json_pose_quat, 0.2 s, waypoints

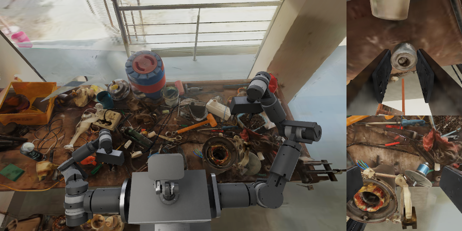R 387 -388 384, 1 -1 -100, -1 -100 1, 86. L 235 378 50, -39 6 -92, -22 -97 3, 27. Camera -109 -31 1226, 53 1 -85, -3 -100 -3
{"right": {"position": [0.387, -0.388, 0.384], "rotation": [0.007, 1.000, -0.003, 0.004], "gripper": 0.086}, "left": {"position": [0.235, 0.378, 0.050], "rotation": [0.009, -0.973, 0.112, 0.199], "gripper": 0.027}}

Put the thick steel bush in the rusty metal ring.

{"left": {"position": [0.229, 0.377, 0.063], "rotation": [0.007, -0.971, 0.112, 0.212], "gripper": 0.000}}
